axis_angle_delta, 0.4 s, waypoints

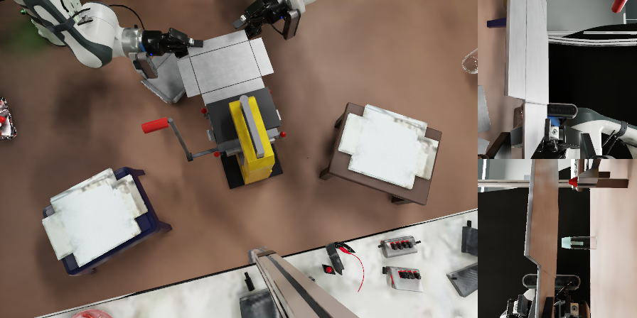R 312 -38 207, 27 96 2, 2 2 -100, 3. L 300 82 217, 36 -93 1, 0 1 100, 57. Camera 872 -43 1078, -20 5 -98, 23 97 0

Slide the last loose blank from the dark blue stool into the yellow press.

right position: 0.2 0.3 0.2; rotation: 0.27 -0.90 -0.34 0.8; gripper: 0.0
left position: 0.4 -0.6 -0.8; rotation: 0.60 -0.74 0.31 1.6; gripper: 2.4
